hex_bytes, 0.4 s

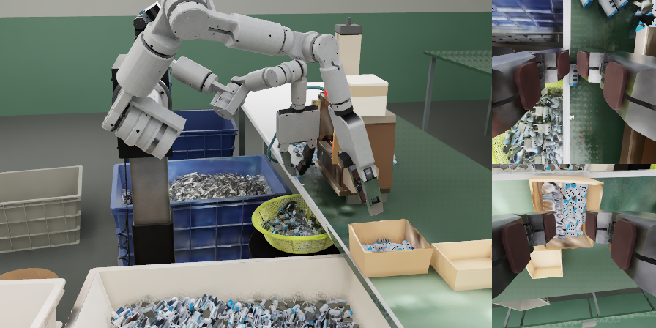R 332 594 1310, 33 93 13, -14 -8 99, 53. L 197 753 1965, 2 96 27, 98 -7 16, 23. Camera 769, 0 34 94, 100 0 0

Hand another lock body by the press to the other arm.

8008008008008008007A57F98098167FD80B7F6D5C
